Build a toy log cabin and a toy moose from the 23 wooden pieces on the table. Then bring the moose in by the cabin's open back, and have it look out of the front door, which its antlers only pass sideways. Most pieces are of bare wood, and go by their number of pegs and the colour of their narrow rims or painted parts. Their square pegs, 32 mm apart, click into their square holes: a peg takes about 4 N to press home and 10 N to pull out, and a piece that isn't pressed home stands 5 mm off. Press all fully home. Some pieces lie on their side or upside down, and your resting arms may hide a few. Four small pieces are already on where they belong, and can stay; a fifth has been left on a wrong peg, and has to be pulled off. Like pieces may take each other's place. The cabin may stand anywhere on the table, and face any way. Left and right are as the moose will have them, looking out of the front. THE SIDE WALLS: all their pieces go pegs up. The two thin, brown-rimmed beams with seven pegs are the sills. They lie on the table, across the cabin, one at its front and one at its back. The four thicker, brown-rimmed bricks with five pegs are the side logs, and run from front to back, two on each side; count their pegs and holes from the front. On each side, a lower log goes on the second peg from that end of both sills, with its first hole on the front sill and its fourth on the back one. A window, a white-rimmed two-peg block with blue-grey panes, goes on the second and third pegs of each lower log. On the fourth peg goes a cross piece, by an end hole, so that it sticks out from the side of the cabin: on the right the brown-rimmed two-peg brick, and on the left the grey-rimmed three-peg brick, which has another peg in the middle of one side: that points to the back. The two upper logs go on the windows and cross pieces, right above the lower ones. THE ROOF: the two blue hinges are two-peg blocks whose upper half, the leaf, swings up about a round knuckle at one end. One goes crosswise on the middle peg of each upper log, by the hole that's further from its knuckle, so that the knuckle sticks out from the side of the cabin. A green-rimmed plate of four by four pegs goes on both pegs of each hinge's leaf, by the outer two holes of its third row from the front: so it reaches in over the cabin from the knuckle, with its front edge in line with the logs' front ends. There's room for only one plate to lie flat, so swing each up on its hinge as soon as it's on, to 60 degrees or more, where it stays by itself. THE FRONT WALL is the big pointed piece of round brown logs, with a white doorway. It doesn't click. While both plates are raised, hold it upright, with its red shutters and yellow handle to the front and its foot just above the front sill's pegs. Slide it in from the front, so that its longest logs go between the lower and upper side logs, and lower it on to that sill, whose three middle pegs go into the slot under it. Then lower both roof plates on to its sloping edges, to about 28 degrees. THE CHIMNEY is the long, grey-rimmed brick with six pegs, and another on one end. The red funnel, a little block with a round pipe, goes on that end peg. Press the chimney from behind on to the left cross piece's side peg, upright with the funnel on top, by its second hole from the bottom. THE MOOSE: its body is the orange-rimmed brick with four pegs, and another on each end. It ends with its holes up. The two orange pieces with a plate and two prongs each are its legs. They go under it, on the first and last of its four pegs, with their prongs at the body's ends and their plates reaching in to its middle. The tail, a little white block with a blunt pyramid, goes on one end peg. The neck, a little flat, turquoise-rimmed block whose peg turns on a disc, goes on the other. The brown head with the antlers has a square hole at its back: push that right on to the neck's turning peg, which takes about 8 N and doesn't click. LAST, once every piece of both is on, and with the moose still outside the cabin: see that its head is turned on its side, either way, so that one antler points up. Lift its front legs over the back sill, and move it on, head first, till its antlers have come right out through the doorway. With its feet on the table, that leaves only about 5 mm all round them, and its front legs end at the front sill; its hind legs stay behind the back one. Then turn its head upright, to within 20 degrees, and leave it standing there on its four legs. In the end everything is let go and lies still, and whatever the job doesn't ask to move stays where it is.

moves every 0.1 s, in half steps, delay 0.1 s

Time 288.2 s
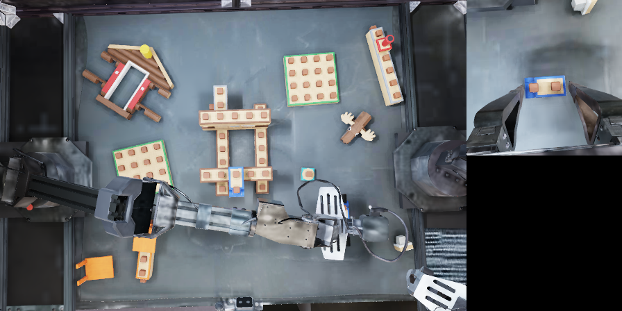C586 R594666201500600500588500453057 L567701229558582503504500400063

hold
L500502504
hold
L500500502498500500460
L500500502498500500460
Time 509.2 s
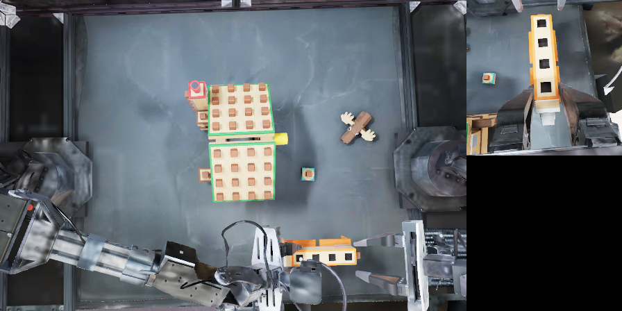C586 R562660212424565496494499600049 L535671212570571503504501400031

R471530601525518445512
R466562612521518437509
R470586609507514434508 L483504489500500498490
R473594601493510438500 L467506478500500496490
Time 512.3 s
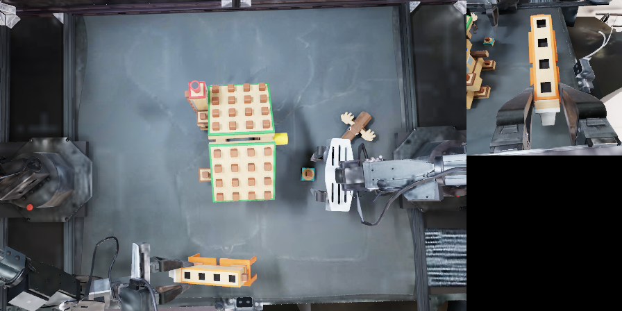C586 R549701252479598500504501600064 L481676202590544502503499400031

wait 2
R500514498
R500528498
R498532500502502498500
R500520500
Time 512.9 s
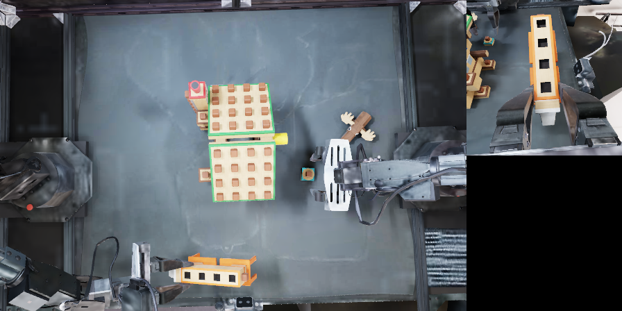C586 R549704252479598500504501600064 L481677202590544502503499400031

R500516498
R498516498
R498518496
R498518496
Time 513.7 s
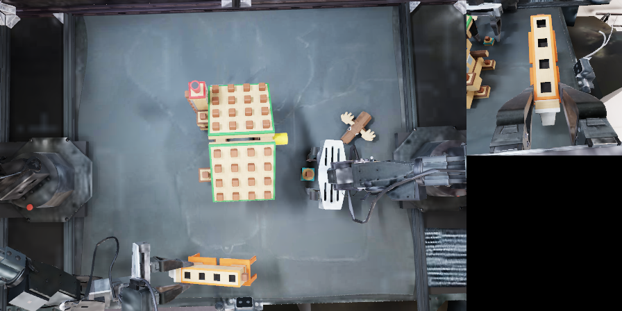C586 R547709252479598500505501600064 L481677202590544502503499400031

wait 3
R498496500
R498496500
R498498500
hold
hold
R498498500500500502460
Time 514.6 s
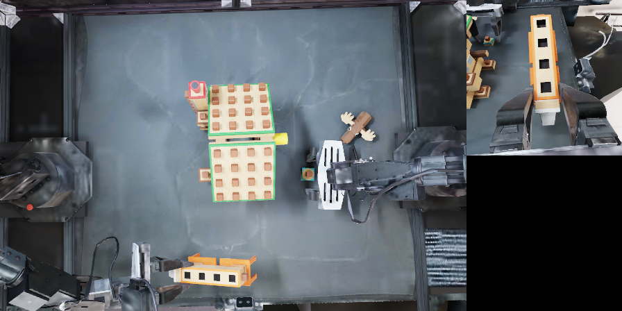C586 R547710252479598500505501600064 L481677202590544502503499400031

R498498500502500502460
R500498500500500502460
R500500500500502500469
R502500498500502500471
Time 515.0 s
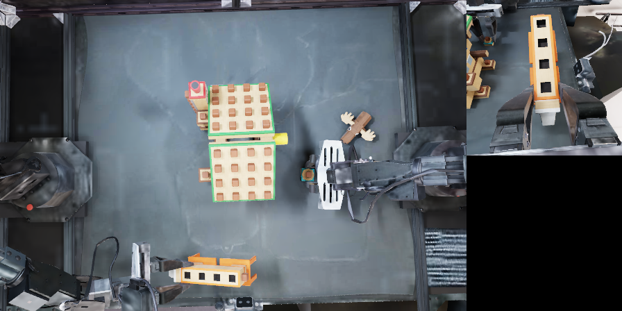C586 R547709252479598500505501600030 L481677202590544502503499400031

R502500500500500500471
R502500498500500500471
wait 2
R502476500
R500454500
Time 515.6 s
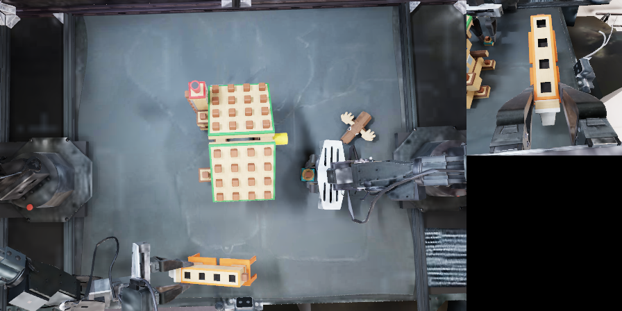C586 R547709252479598500505501600030 L481677202590544502503499400031

R532434504508502506490
R560426509513502515490
R554434511525500529490
R529448511532500538490
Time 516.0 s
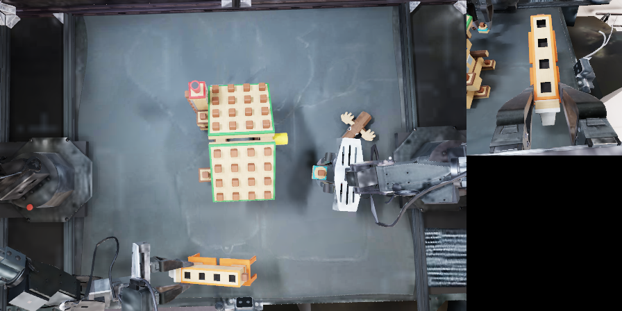C586 R555696254471595508510494599030 L481677202590544502503499400031

R496456498532496544490
R473458487530492548490
R455458470524486549490
R450458459520484549490
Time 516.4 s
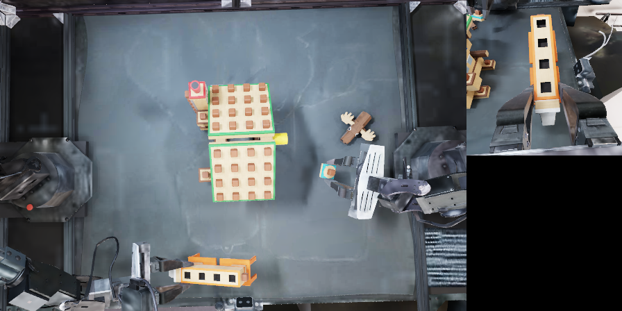C586 R552689253445581523515483597030 L481677202590544502503499400031

R441452441517482551490
R436450429515480553490
R431440406511476557490
R427432390505474560490
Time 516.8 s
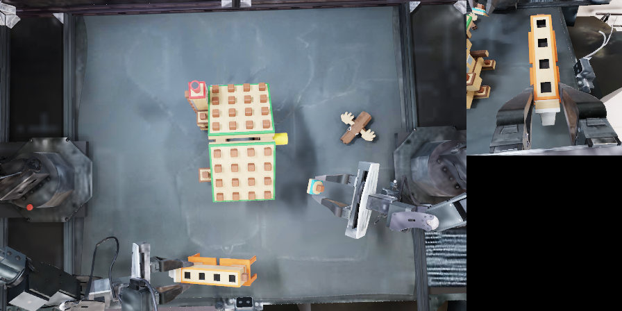C586 R542680243421557522514483597030 L481677202590544502503499400031

R428426372497472558490
R431426360491472556490
R433434356486472547490
R435440353484472543490
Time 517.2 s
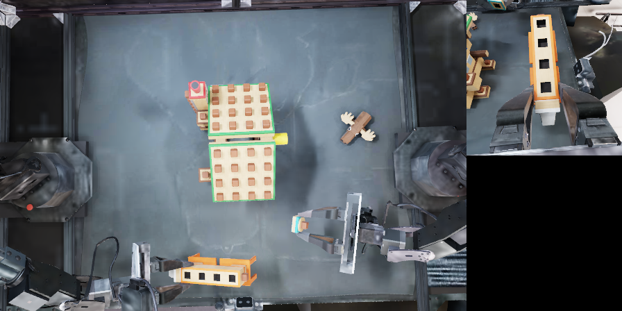C586 R531669221405530507505493600030 L481677202590544502503499400031

R438460373484478531490
R439472395487486523490
R442486429493492514490
R446494453496496508490
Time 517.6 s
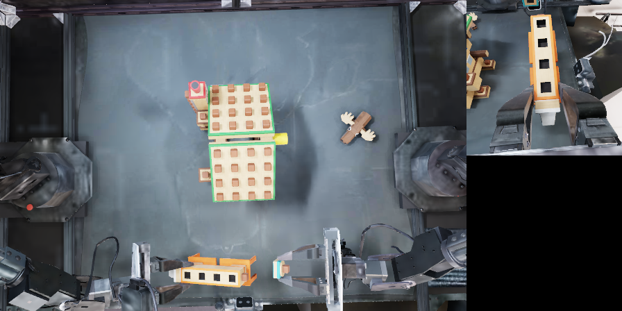C586 R521664204401516496496501600030 L481677202590544502503499400031

R453500476
R456504490
R470500496
R482496495
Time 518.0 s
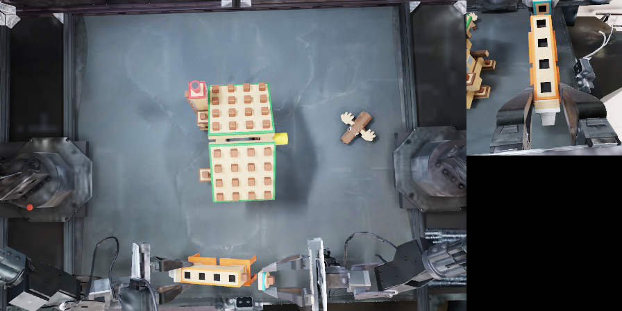C586 R515666201401516495495502600030 L481677202590544502503499400031

R490494496
R492492496
R494494496
R494492496
R494494498
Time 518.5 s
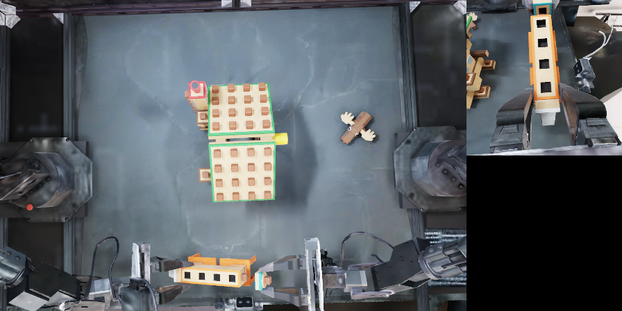C586 R514666201401515495495502600030 L481677202590544502503499400031

R496496500
hold
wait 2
R496498504502502504490
R494496510502504508490
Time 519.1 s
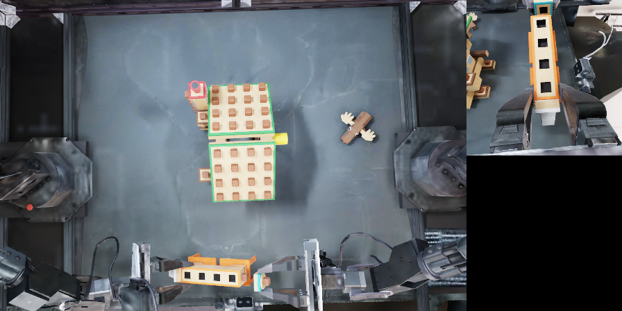C586 R514665201401514495495502600030 L481677202590544502503499400031

R492496510502504508490
R492498506
R492502502
R492502500
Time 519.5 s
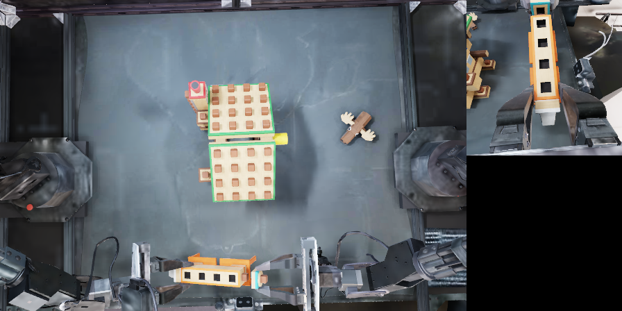C586 R512665202401511497497501600030 L481676202590544502503499400031

R492502500
R492502500
R494502500
R498504500
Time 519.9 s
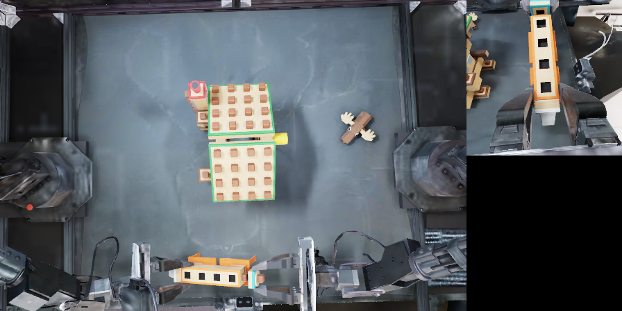C586 R511665202401510497497501600030 L481676202590544502503499400031

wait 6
R500502500
R498504500
R496506500
R492504500
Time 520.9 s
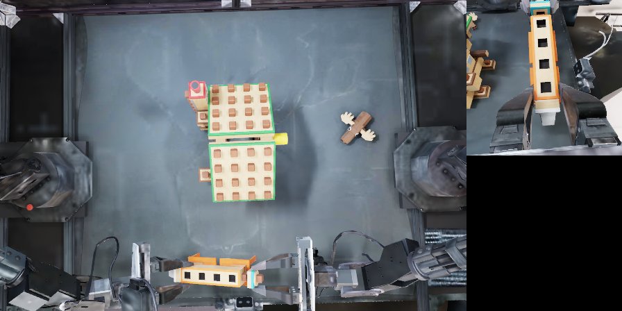C586 R510666202401511497497501600030 L481676202590544502503499400031

R490502497
R488500497
R490500501
R492500504
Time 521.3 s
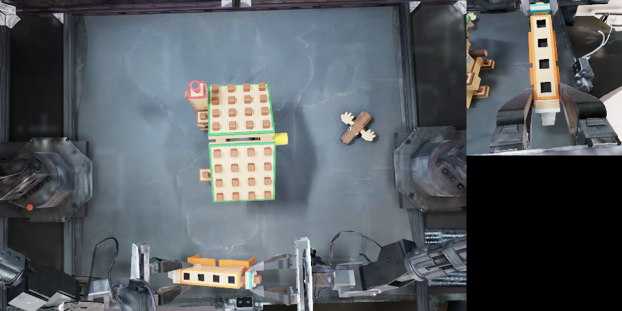C586 R509666201401511496496501600030 L480677201589545501502499400031

R494498508 L502498504
R494500506 L502498504
R494500508 L502500506
R494500506 L504500504
R496498506 L502500506
R494498508 L504498504
R494498506 L504500506
R496498506 L504498506
R494498506 L502498504
R494498506 L504498506
R494498506 L504498506
R496500508 L504500506
R502498504 L504498506
R508494500 L504498506
R508496500 L504500506
R512492501 L502498504
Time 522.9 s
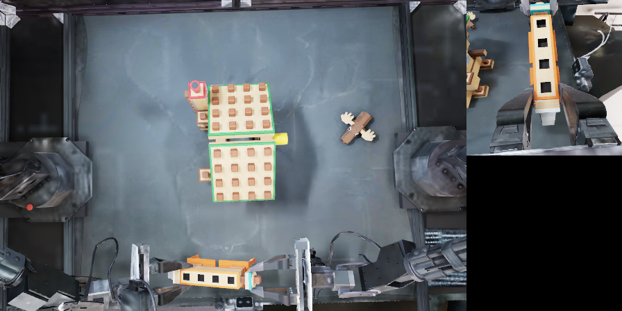C586 R510666201401511497497501600030 L480677201589545501502499400031

R518492499
R520490499
R522492501
R526488499 L498500496
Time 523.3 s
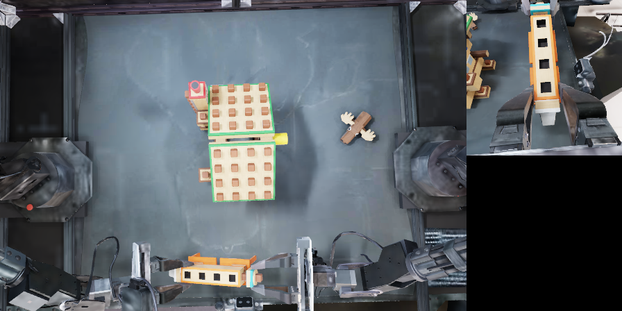C586 R510666203401511499499502600030 L481676202590544502503499400031

R526488497 L496502494
R522488493 L496502494
R516490491 L496502494
R514492491 L496502494
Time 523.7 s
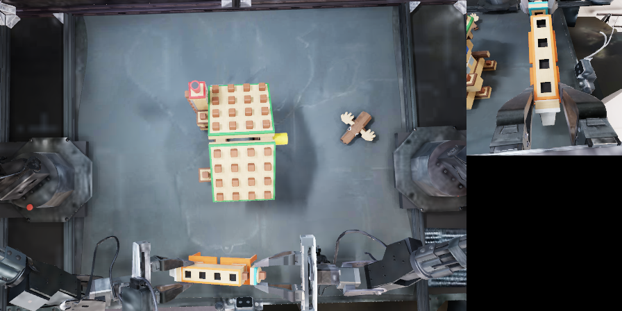C586 R512666203401511499499502600030 L481676202590544502503499400031

R514492491 L496502496
R512494491 L498502496
R506496494
hold
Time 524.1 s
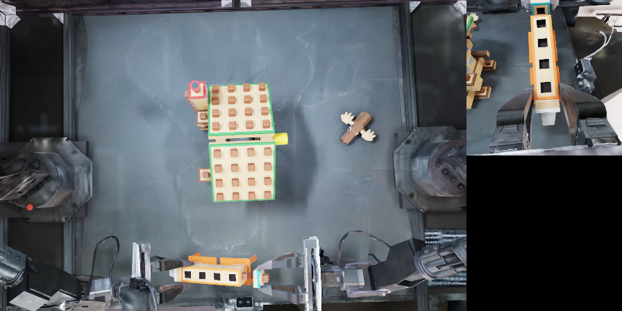C586 R513665202401511497497501600030 L481676202590544502503499400031

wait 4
R494500500
R490498499
R486498499
R484500499
R480500503
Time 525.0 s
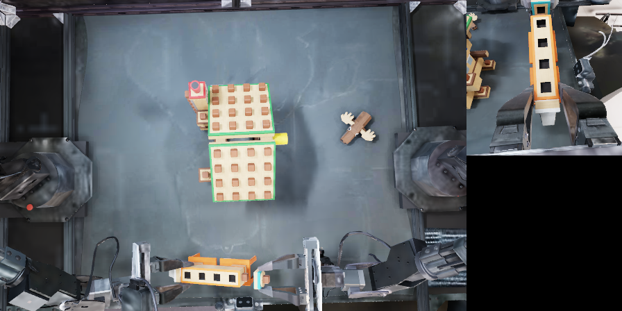C586 R513665201401511496496501600030 L481676202590544502503499400031

R480504503
R482506503
R486508503
R488506503
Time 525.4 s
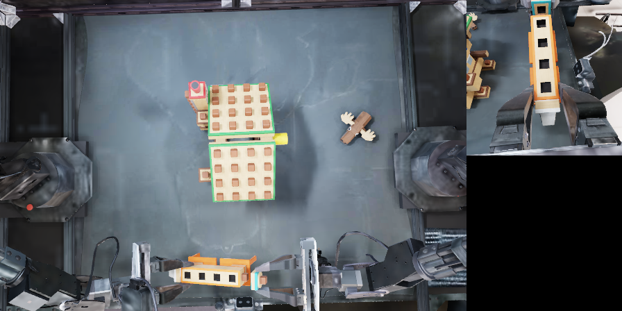C586 R512664201401510496496501600030 L481676202590544502503499400031

R488506503
R488506503
R492506504
R496504502
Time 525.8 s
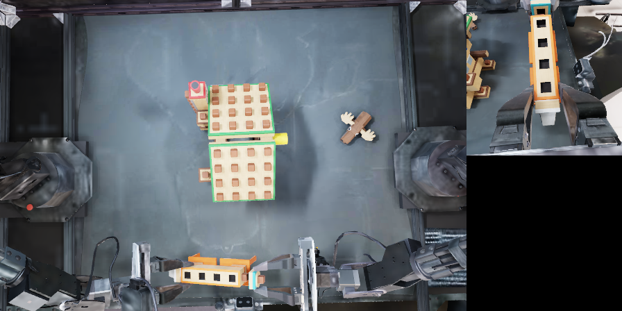C586 R511665202401511497497501600030 L481676202590544502503499400031

hold
hold
hold
hold
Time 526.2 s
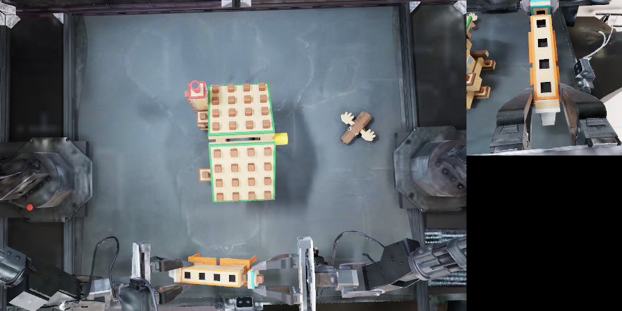C586 R511665202401511497497501600030 L481676202590544502503499400031

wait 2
R498500502
R496502500
R494504500
R494502502
R496500500
hold
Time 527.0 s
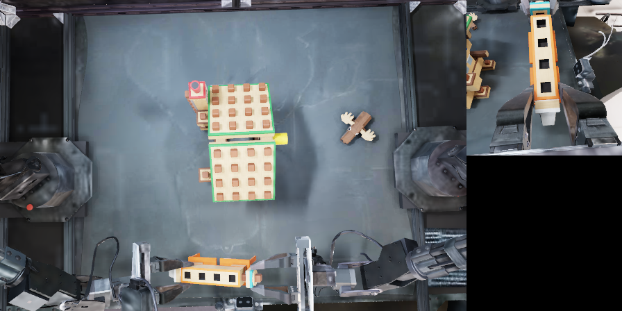C586 R510666202401511497497501600030 L481676202590544502503499400031

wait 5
R496500500
R490502499
R492502502
R496500500
hold
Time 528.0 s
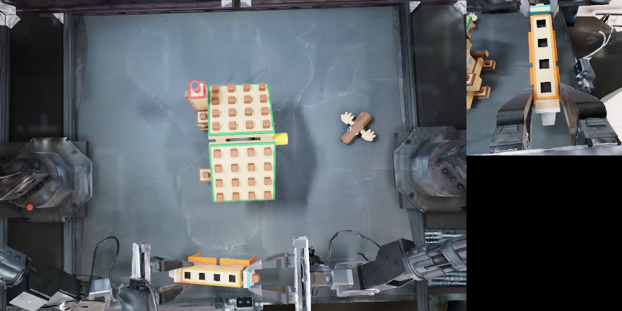C586 R509666202401511497497501600030 L481676202590544502503499400031

hold
R496500502 L504494504502498498490
R492504508500502498490 L510490504
R488504509 L516488507502498496490
R485506511 L520482509500496494490
R487506513 L519482511500496494490
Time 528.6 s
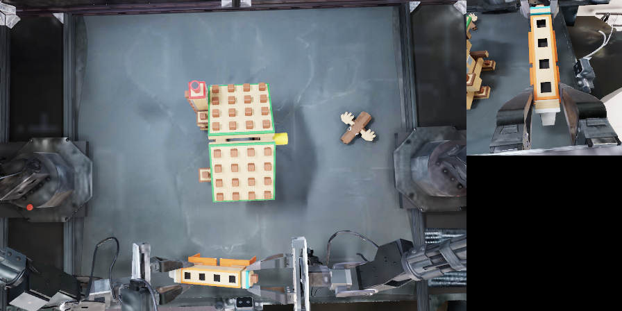C586 R508667201401511496496501600030 L481677201590544502502500400031

R489502513 L517482511500496494490
R491502516 L517482511500496494490
R491502516 L518482509500496494490
R493502514 L512486509500498496490
R496498510 L508488506
R500498508 L504492504498498498490
R500496506 L498496502
R502494504 L496498502498500500490
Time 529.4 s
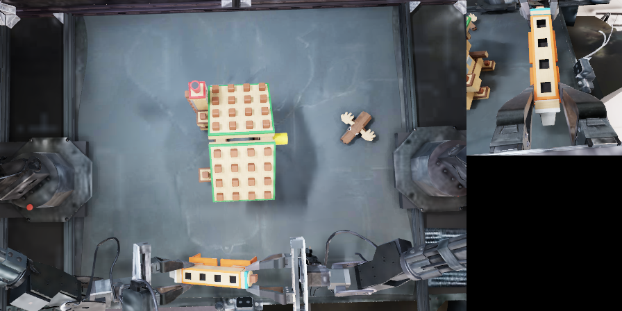C586 R507667201401511496496501600030 L481677201590544502503500400031

R502496504 L496498502
R502496504 L496498500
R502496502 L496500502
R504496502 L498498502
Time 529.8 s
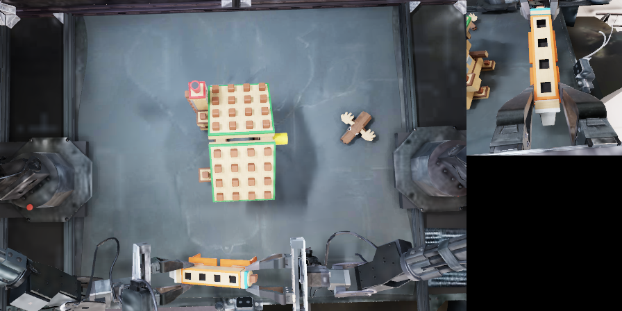C586 R507667201401512497497501600030 L481677201590544502503499400031

R502496504 L498498504
hold
R502494502
R502496502
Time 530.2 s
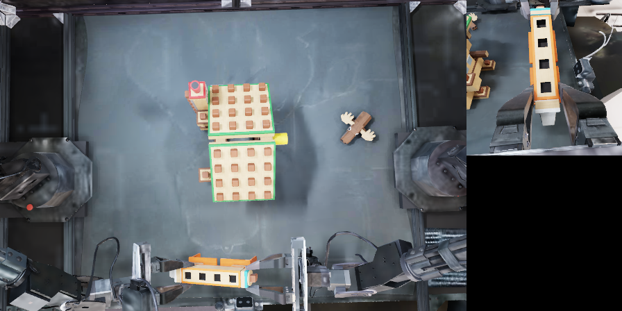C586 R507667202401512498498501600030 L481677202590544502503499400031

hold
hold
hold
hold
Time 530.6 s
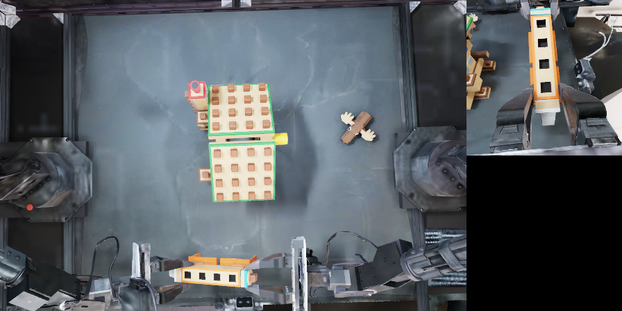C586 R507666202401511498498501600030 L481676202590544502503499400031

hold
R502502498500498500515
R500500500500498502515
R502500498500498500513
hold
L502498498
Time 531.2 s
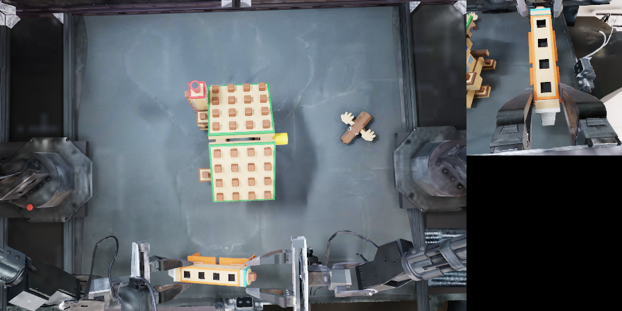C586 R508666202401511498498502600043 L480677202590544502503499400031

L502496498
R500504500
hold
R500504500
R524500499
R546494500
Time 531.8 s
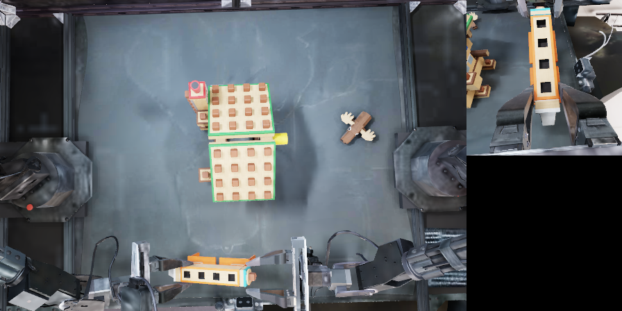C586 R508666203401512497498501600043 L480677202590544502503499400031

R571468528484504503500
R584442550466506504500
R566446577448516503506
R546458586436526503506
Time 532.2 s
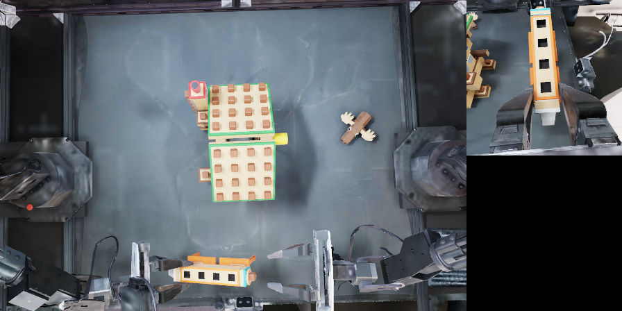C586 R521658210400509500502519598045 L480677202590544502503499400031

R530482590432532503506
R522492587432536505500
R518504585434538505505
R516508589434540507500
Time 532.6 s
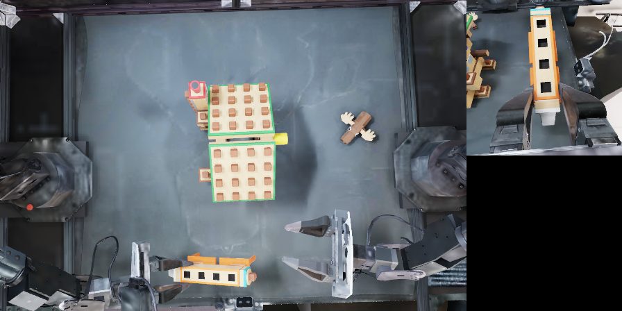C586 R525654224402510515518558579052 L480677202590544502503499400031

R516516587435544509500
R516518585437546511500
R518524579439546511505
R520524577439546515505
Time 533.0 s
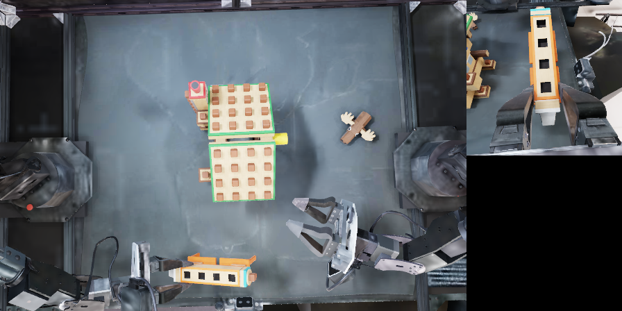C586 R528656238408514536530585544055 L481676202590544502503499400031

R522528573439548517505
R524530571441550519500
R525532565443552521500
R525534561447552523500
